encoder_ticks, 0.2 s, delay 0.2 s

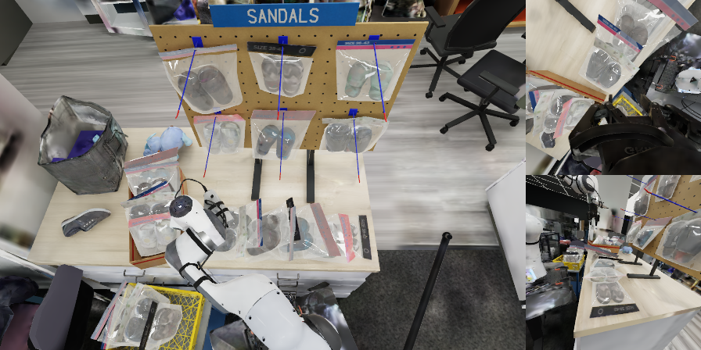R joints 29 -18 -11 -118 -9 103 -85, 460 113 339, 9 -6 -99, -96 -26 -7, 65. Camera 10 -1 1447, 48 -12 -87, -35 -94 -6
2381,1840,1927,700,1948,3219,1081,65

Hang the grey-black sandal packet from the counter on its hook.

2398,1944,1890,726,1967,3157,828,65
